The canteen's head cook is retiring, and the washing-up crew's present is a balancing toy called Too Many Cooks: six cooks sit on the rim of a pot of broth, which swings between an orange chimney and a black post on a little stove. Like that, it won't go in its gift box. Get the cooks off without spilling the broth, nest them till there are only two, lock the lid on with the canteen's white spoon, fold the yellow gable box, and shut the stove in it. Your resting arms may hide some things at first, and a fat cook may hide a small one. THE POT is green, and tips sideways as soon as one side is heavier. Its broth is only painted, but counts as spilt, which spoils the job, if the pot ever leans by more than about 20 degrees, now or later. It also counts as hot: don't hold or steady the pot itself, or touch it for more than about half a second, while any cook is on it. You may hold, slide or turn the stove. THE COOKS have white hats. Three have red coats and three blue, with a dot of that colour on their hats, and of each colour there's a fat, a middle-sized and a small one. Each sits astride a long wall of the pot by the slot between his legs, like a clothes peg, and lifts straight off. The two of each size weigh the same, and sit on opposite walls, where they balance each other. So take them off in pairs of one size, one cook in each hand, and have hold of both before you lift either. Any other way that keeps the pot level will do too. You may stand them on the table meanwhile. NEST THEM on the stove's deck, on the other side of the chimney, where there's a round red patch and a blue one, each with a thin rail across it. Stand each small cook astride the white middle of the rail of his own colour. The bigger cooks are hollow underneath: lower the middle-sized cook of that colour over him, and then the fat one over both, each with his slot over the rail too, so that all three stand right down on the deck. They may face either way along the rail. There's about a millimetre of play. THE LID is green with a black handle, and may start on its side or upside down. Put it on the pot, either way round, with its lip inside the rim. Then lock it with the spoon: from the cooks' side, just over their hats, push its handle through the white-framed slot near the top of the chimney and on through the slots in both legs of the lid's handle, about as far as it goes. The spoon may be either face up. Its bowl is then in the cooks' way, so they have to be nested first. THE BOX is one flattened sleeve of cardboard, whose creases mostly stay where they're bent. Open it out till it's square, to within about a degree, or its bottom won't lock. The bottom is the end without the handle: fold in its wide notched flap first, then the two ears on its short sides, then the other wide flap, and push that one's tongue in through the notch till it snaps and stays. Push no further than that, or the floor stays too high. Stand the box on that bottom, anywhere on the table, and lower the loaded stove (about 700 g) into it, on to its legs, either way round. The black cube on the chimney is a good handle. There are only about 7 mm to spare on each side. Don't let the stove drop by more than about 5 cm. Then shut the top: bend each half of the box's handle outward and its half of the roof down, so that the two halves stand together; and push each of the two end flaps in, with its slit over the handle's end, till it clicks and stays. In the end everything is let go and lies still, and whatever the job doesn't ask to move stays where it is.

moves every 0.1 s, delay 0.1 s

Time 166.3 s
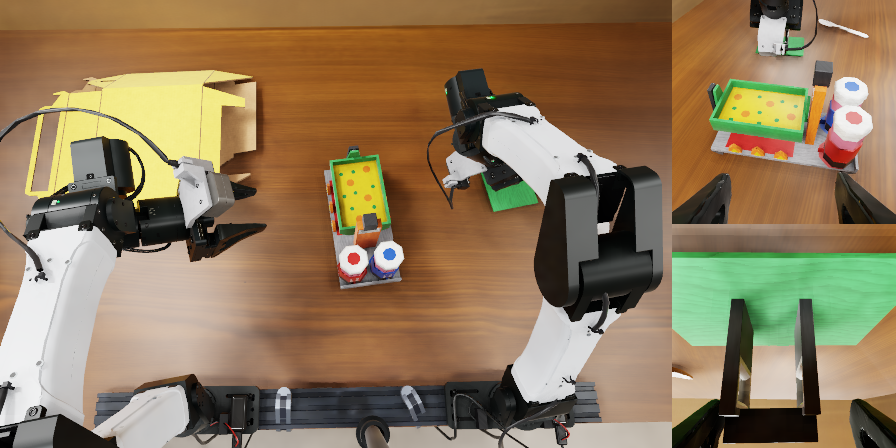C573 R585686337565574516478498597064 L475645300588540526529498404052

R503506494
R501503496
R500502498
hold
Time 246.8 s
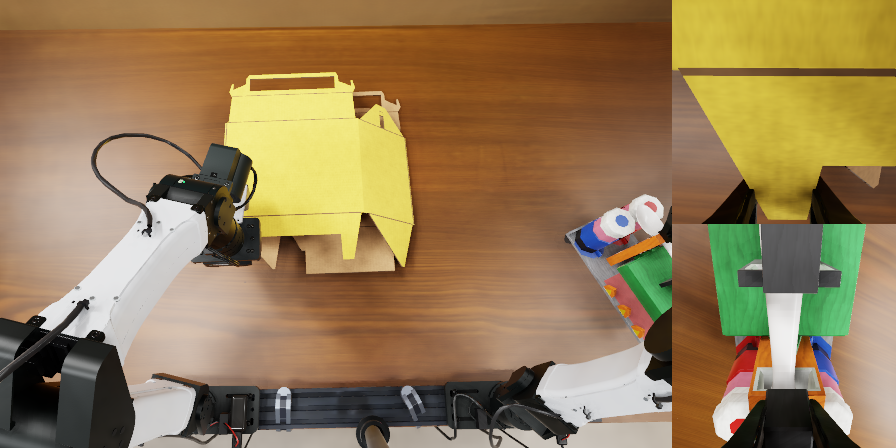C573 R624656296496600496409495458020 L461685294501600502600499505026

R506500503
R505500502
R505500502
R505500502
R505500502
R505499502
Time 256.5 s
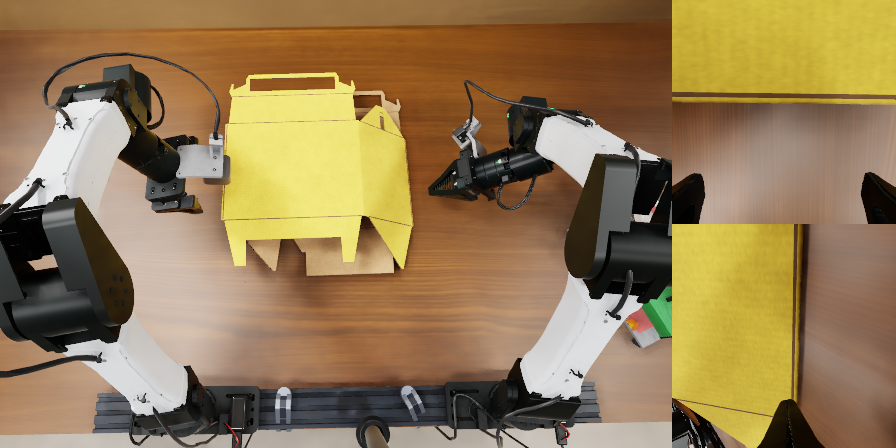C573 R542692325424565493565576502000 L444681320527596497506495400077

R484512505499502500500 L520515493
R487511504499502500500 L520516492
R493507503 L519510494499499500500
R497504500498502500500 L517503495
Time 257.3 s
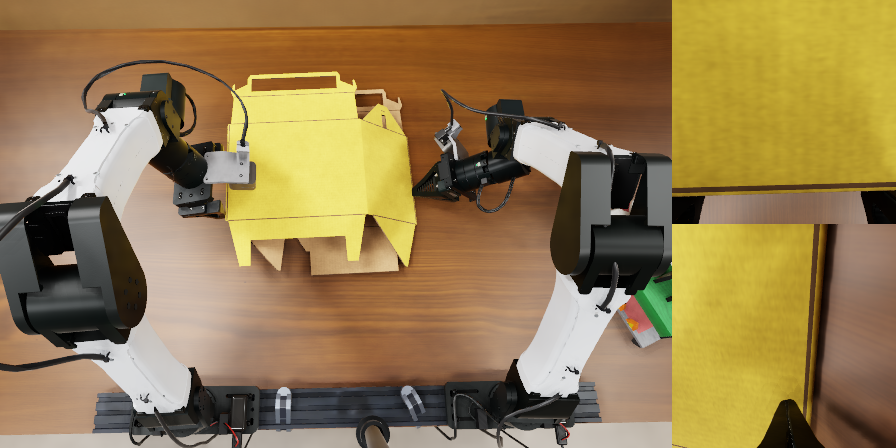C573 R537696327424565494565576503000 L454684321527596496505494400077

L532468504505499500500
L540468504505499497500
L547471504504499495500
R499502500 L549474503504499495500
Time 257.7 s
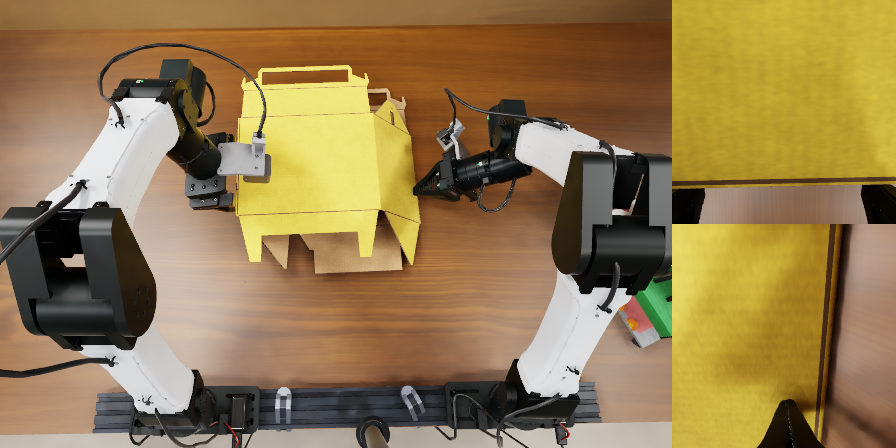C573 R537695327423564495564577501000 L459679321522598496505495400077

R498503499 L549480503503499494500
R497503499 L548486502502499493500
R496504499500499497500 L543489501501498492500
R495504498500498497500 L537492500501499492500
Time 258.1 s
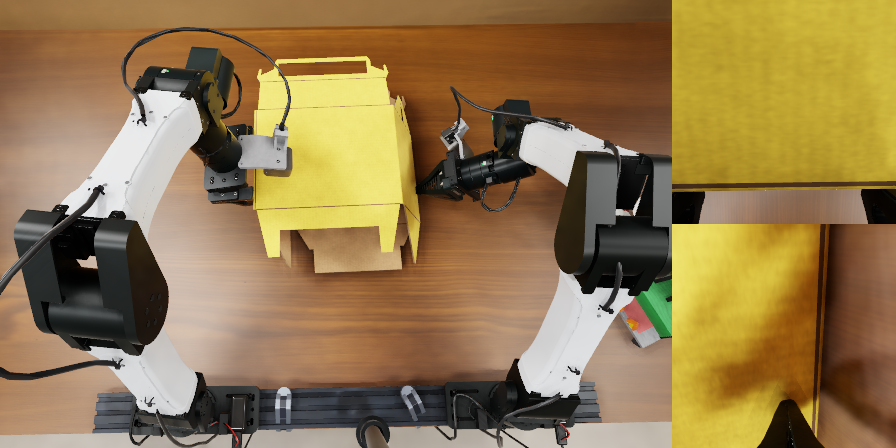C573 R539695327423563496563578499000 L467675322520598498505497400077

R494504497500498497500 L529494500500499493500
R494503497500498497500 L522495500500500494500
R495503497 L519496501501500494500
R497502497 L517498500500500495500
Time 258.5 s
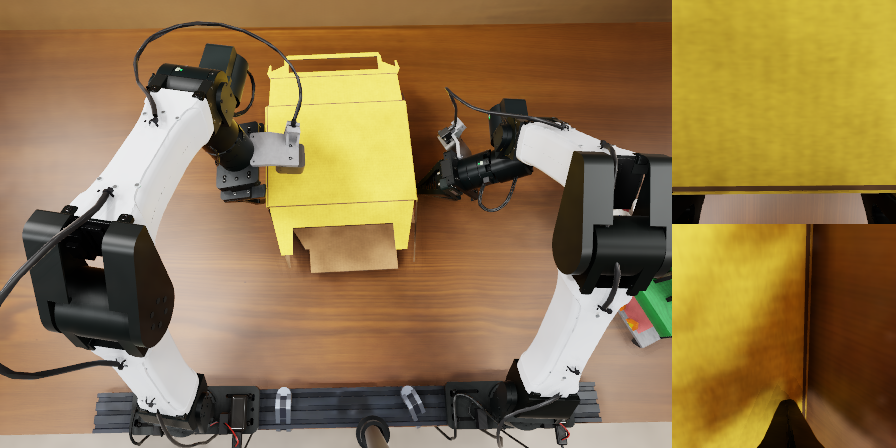C573 R537696327424565496565576501000 L471673323523597498506497400077

R506495499 L514496499500501495500
R514489501501501500500 L512495499501503496500
R523478500503501498500 L509484500501502496500
R530467501507500497500 L506474500501502497500
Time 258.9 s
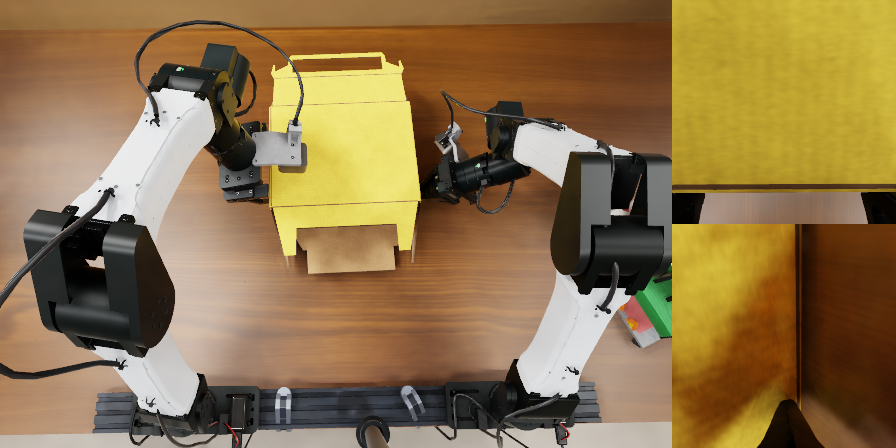C573 R538696324425565491566575497000 L473672323525597498506496400077

R531455501512501496500 L512471504502501496482
R530446503517501495500 L516475506502501496482
R525447499517501495500 L518480505501500495492
R521452491514501495500 L522489508500500495500
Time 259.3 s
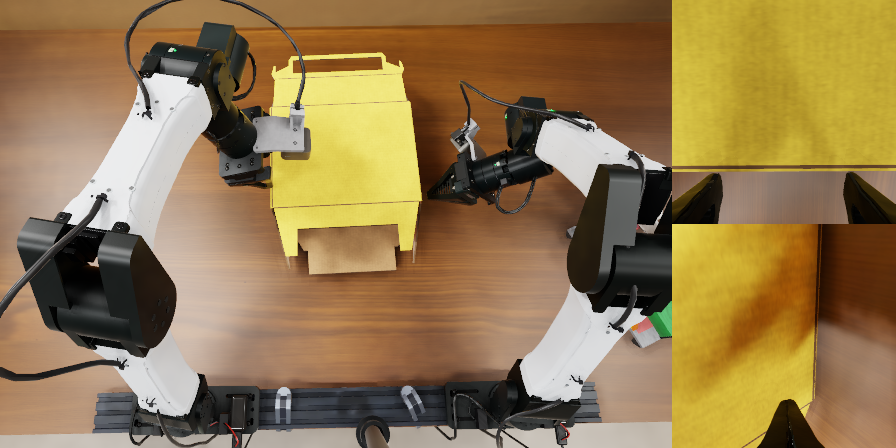C573 R543686322426567494567574501000 L476664324529596500506498400060

R519457485513501494500 L525496510499499495500
R518458484513502494500 L527499511499500495500
R512458483516502492500 L531500514499500494500
R507459481518502491500 L534499518500500493500
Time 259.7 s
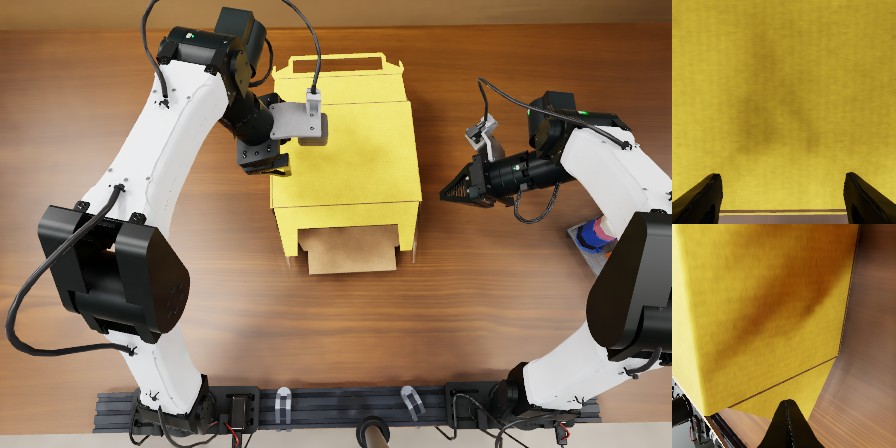C573 R545672315429571501571570509000 L485662329536593500505498400060

R506469485514503492500 L527500513500499494500
R502476486516504492500 L527502511500499494500
R497483483517504490500 L528502514500499494500
R491486477519505488500 L524511510499500495500
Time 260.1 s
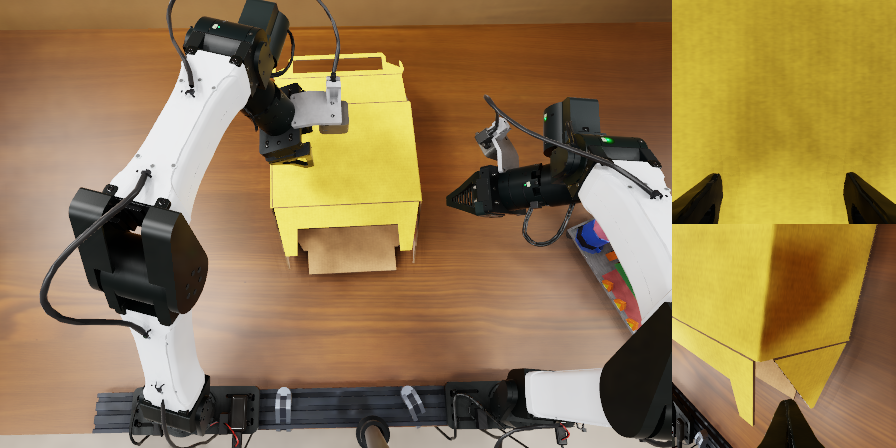C573 R544665309434574513575563519000 L492662333541591499505497400060

R489486478522506487500 L517522502496500497500
R489491478521508487500 L504526496495499502500
R491495479520510487500 L495529493495499506500
R492497481520512487500 L491528491494499508500
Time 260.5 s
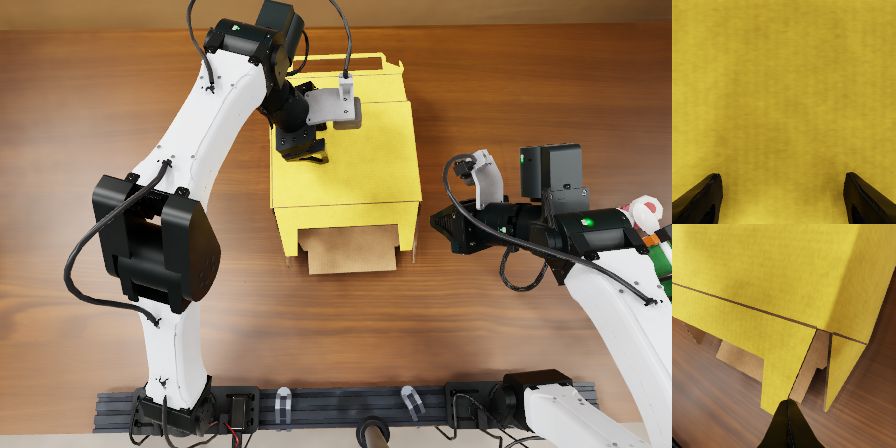C573 R535662299443575533581546537000 L497666335544590498506495400060

R494497483521513487500 L489531490493500510500
R494496487521514487500 L487535490492500512500
R494495491522515487500 L485539490491499513500
R490495500522516488500 L486539491492499513500
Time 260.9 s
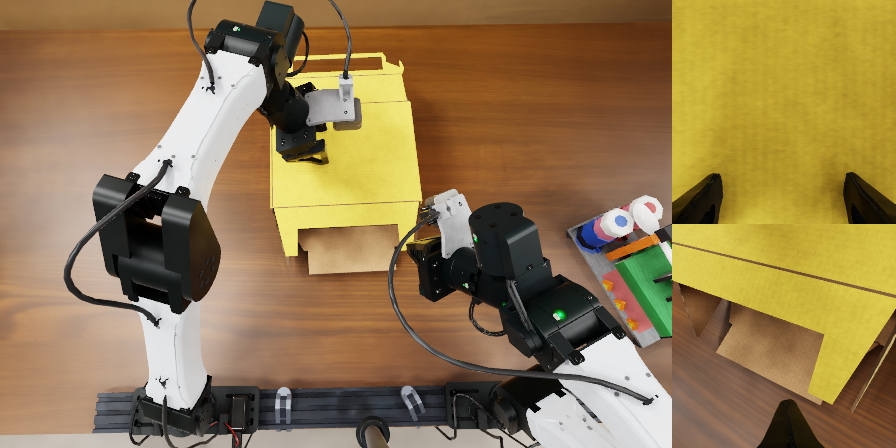C573 R527663290449572547584530546000 L497666335544590498506495400060

R490496508521517489500 L486538491492499513500
R497496513517517491500 L486538491492499513500
R501496516514516492500 L486538491492499513500
R500493518513514495500 L486538491492499513500
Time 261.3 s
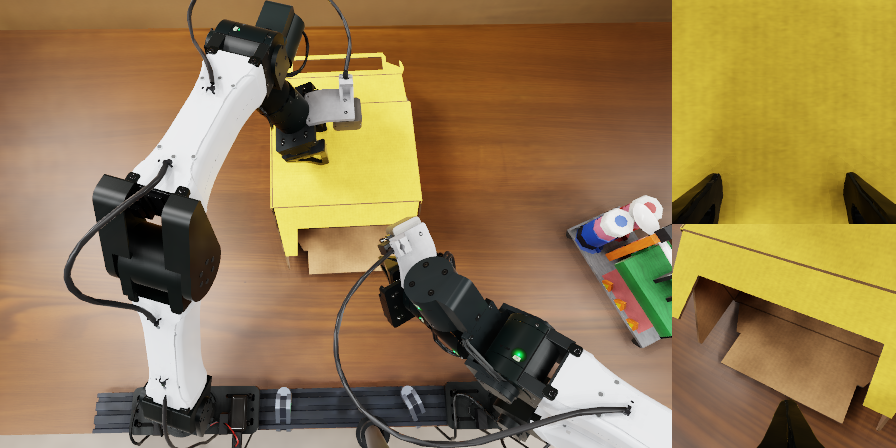C573 R518664287459567561588511547000 L497666335544590498506495400060

R498491517512512496500 L486538491492499513500
R499490516510510497500 L486538491492499513500
R499488515509509499500 L486538491492499513500
R499485514509508500500 L486538491492499513500
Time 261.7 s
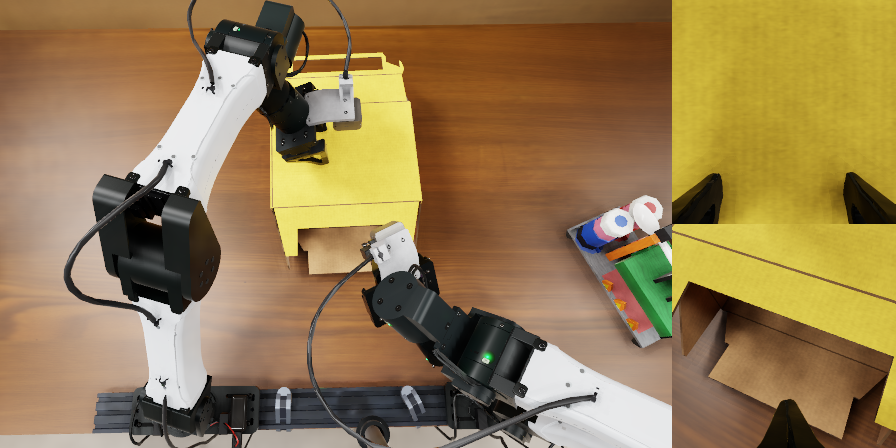C573 R514666288465565567590503544000 L497666335544590498506495400060

R498484513508507501500 L486538491492499513500
R497483513508507501500 L486538491492499513500
R496482514508507501500 L486538491492499513500
R496480513508506502500 L486538491492499513500
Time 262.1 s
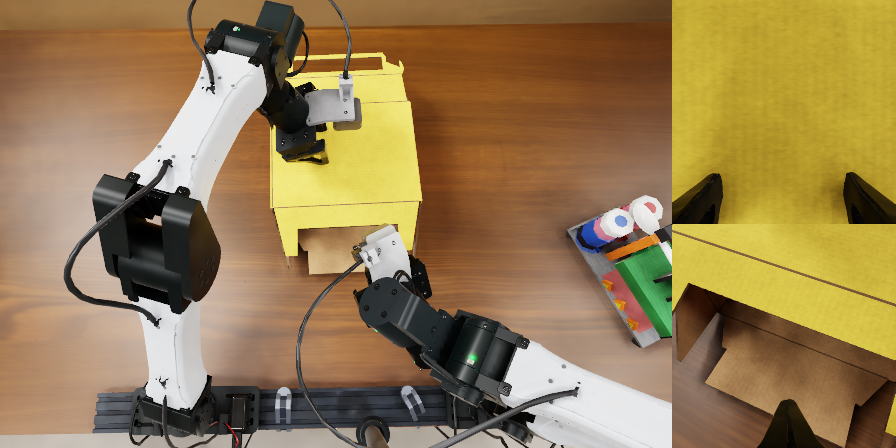C573 R513667288467564569590499544000 L497666335544590498506495400060

R498478514507506503500 L486538491492499513500
R499476514507506504500 L486538491492499513500
R500477513506506504500 L486538491492499513500
R500477513506506505500 L486538491492499513500
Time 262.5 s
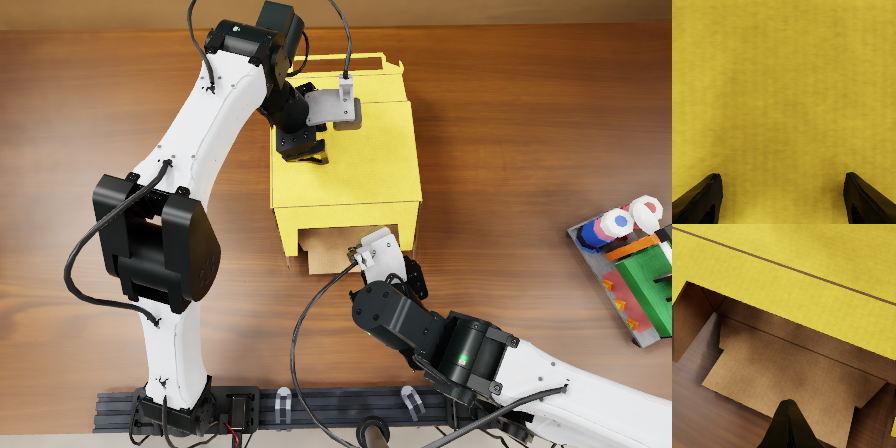C573 R512668289469563571590497543000 L497666335544590498506495400060

R499477512505505505500 L486538491492499513500
R499477512505505505500 L486538491492500513500
R500481510504505504500 L486538491492499513500
R503488508503504502500 L486538491492499513500
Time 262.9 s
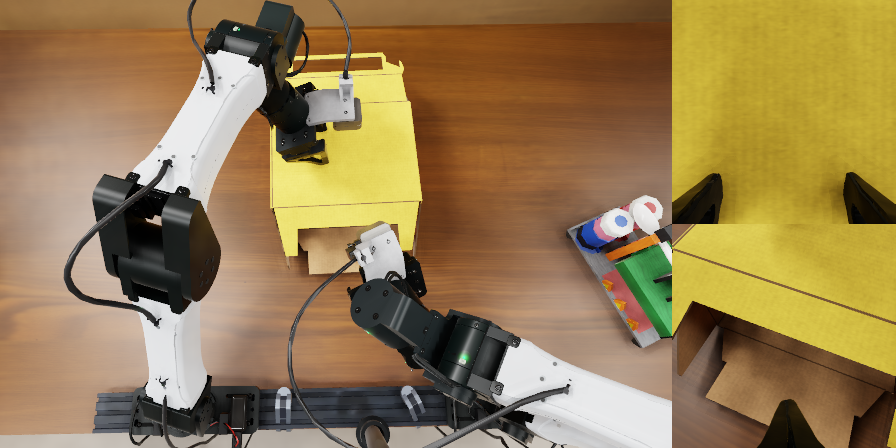C573 R511664290468561573591498541000 L497666335544590498506495400060

R503494505502502501500 L486538491492499513500
R502497502 L486538491492499513500
R502497502 L486538491492499513500
R502498501 L486538491492499513500
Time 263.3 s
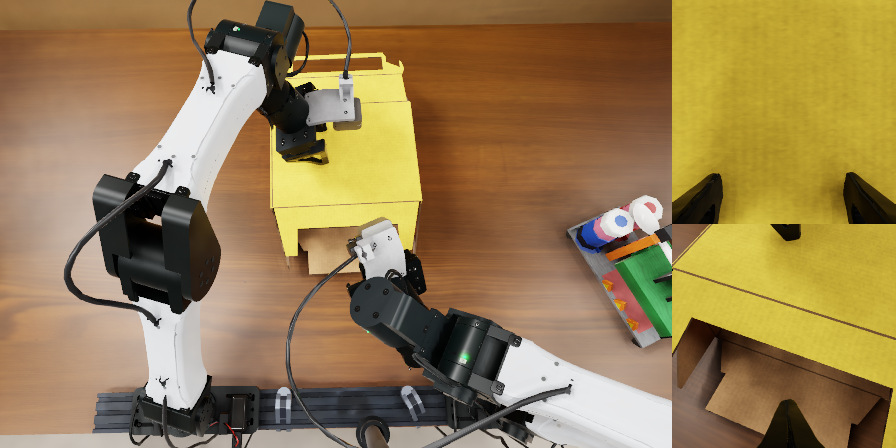C573 R511663291469559575592498540000 L497666335544590498506495400060

L486538491492499513500
L486538491492499513500
L486538491492499513500
L486538491492500513500
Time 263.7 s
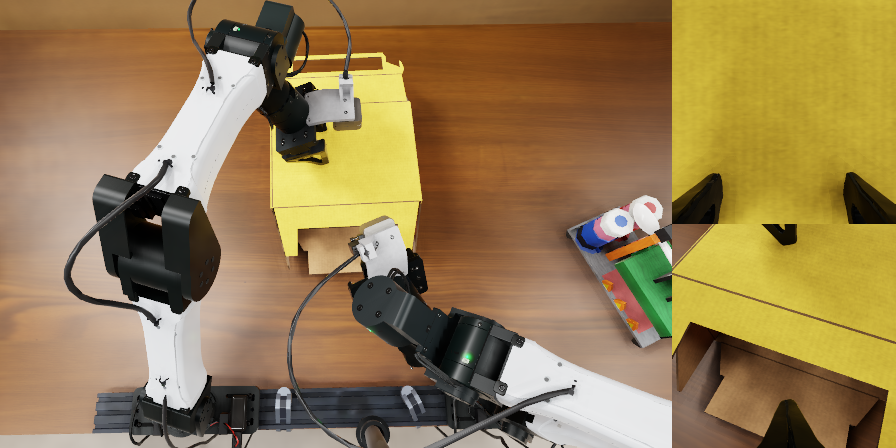C573 R512662291469558575592499539000 L497666335544590498506495400060

L486538491492499513500
L487538491492499513500
L488538491492499513500
L491538491492499513500
L494538491492500512500
L495538491492500512500
L494538491492500511500
L493538491492500511500
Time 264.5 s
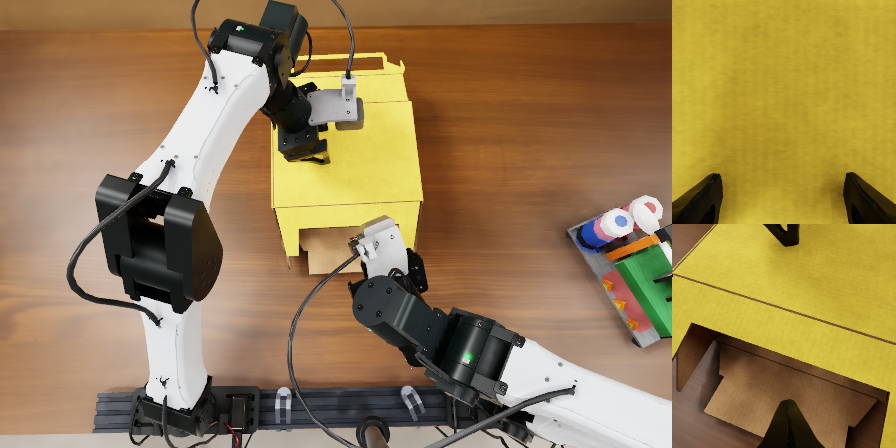C573 R512662292469558575592498539000 L498666335543590498506495400060

L492538491492500511500
L492538491492500511500
L492538491492500511500
L492538491492500511500
L492538491492500511500
L491538491492500511500
L493538491492500511500
L496538491492500511500
L495538491492500511500
L494538491492500511500
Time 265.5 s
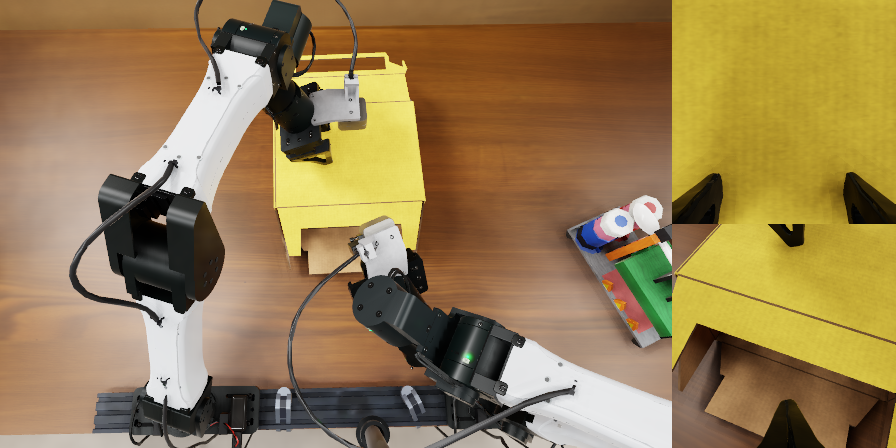C573 R512662291469558575592498540000 L499666335543590498506495400060

L492539491492500511500
L491538491492500511500
L491539491492500511500
L491539491492500511500
L491538491492500511500
L491538491491500511500
R510509500498501498500 L489538491492500511500
R520518500496501495500 L487538491492500511500
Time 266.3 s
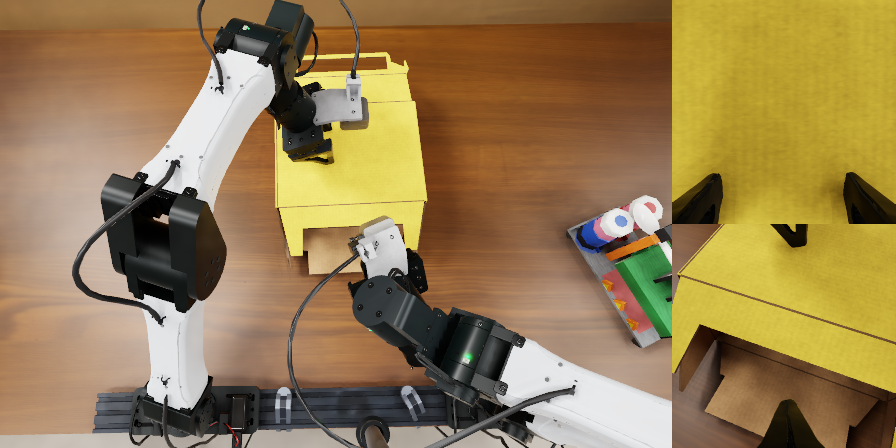C573 R512662292469558575592499539000 L499666335543590498506495400060

R532522502494502495500 L487539491492500511500
R537523504493502495500 L487539490492500511500
R538519506493502496500 L487539490492500511500
R537518507493502497500 L487539490491500511500
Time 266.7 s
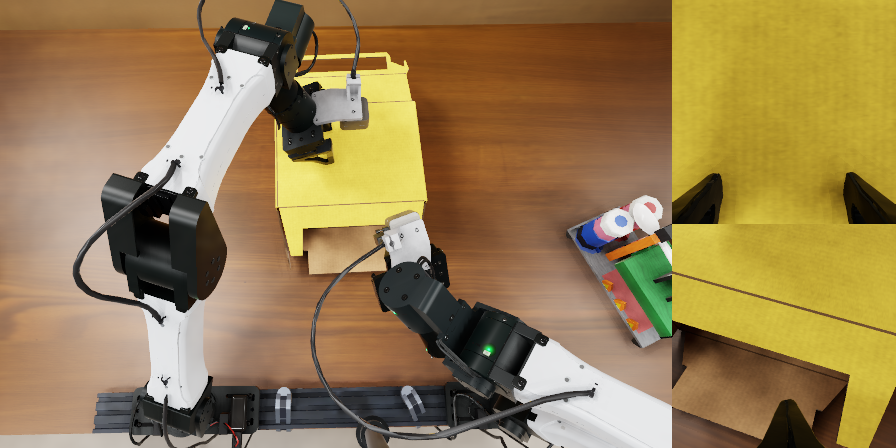C573 R523665294475562574594498534000 L499666335543590498506495400060

R529524507493500497500 L487539489491500511500
R521529507494498497500 L487539491492500511500
R509534506495496497500 L487539491492500511500
R502536505495496497500 L487539491492500511500
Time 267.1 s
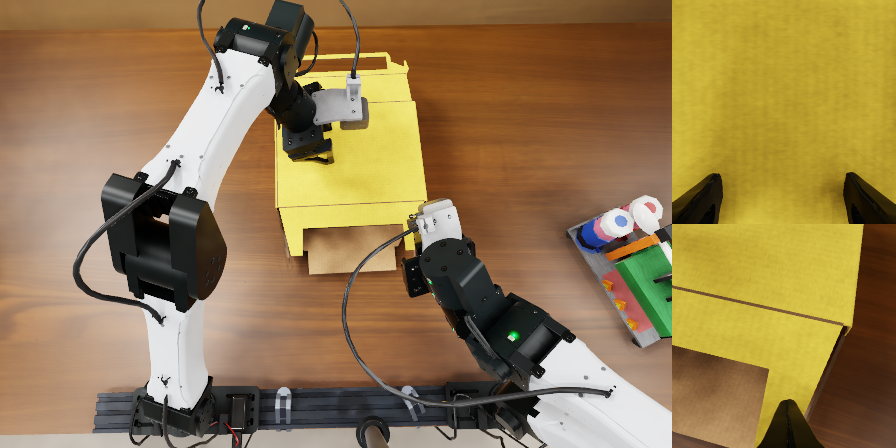C573 R533670300479565573596499529000 L499666335543590498506495400060

R500539507495496497500 L487539490492500511500
R500538509495497497500 L487539490492500511500
R498527517496497498500 L487539490492500511500
R495516524498497499500 L487539489491500511500
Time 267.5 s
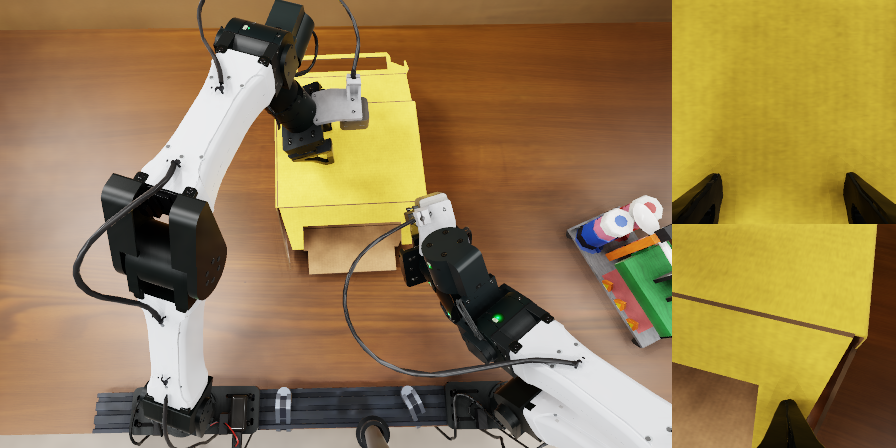C573 R532677305477565573595500530000 L499666335543590498506495400060

R495511522498497499500 L487539489491500511500
R495506520 L487539490492500511500
R500505499499500498500 L487539491492500511500
R505507481498502497500 L487539490492500511500
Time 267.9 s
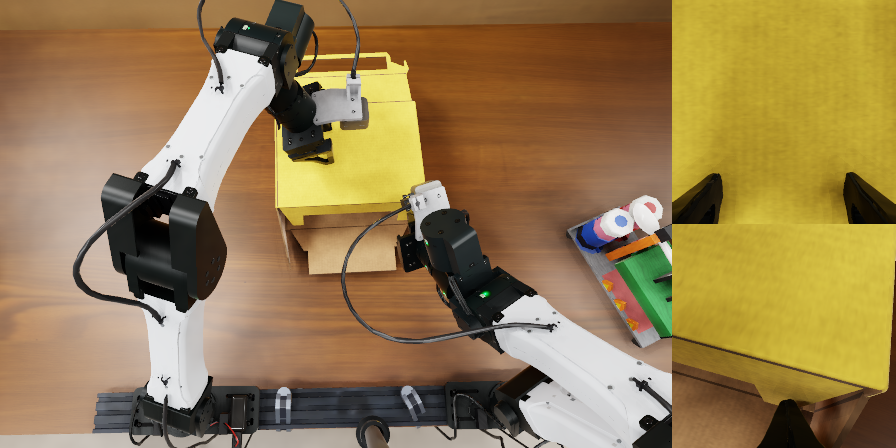C573 R532681310477567571595500531000 L499666335543590498506495400060

R507507476498504497500 L487539490492500511500
R512506469499506498500 L487539490491500511500
R517504464499508499500 L487539489491500511500
R516502469500508500500 L487539490492500511500
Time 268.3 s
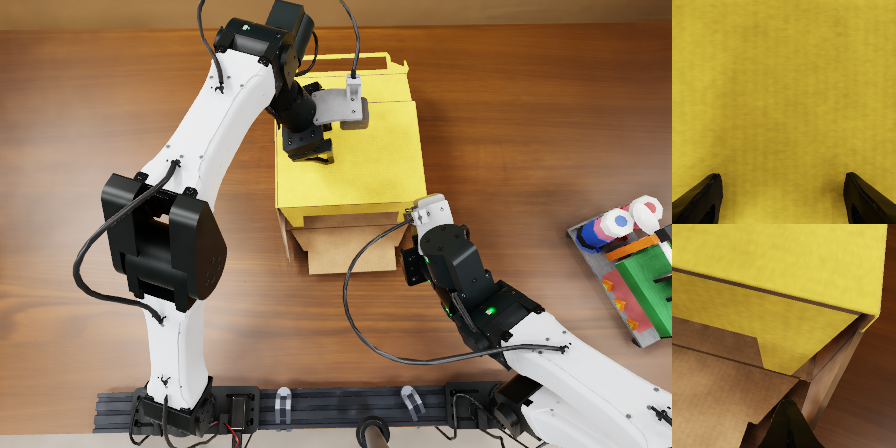C573 R536682301481569570596497529000 L499666335543590498506495400060

R523506482501507501500 L487539491492500511500
R531515490499505500500 L487539490492500511500
R528525494497503499500 L487539490492500511500
R517529498497500498500 L487539490491500511500
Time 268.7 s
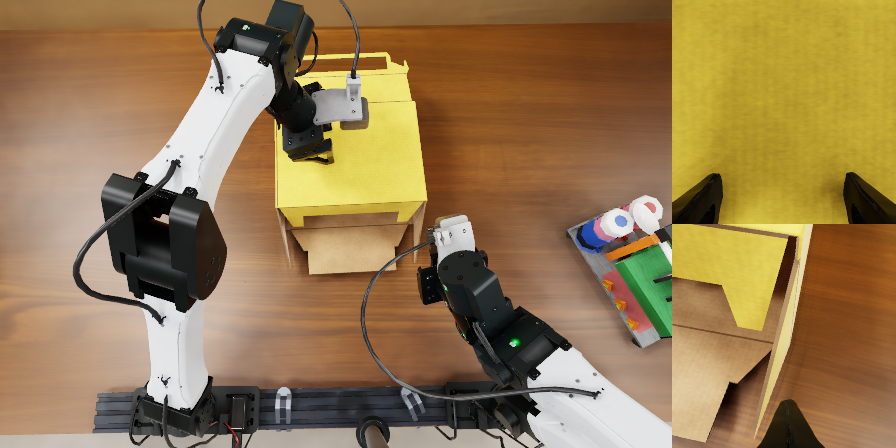C573 R543682297484566573598499522000 L499666335543590498506495400060

R493524503498497499500 L487539489491500511500
R480521506498498499500 L487539491492500511500
R472515507 L487539491492500511500
R468509509499501500500 L487539490492500511500
